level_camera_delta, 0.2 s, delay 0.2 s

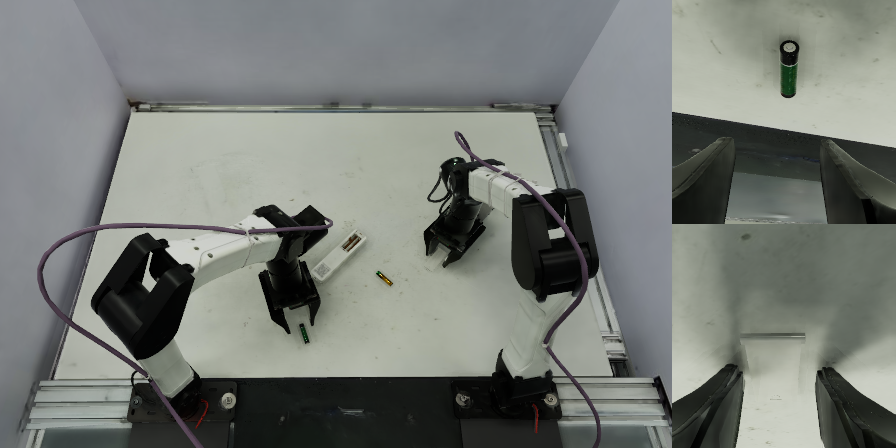R 227 932 467, -1 100 -6, 73 -3 -68, 34. L -80 885 300, 6 98 -21, 94 2 34, 44. Camera 945, 0 86 51, 100 1 0

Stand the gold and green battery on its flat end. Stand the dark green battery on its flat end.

R485426505503479500501 L500500500500500500499
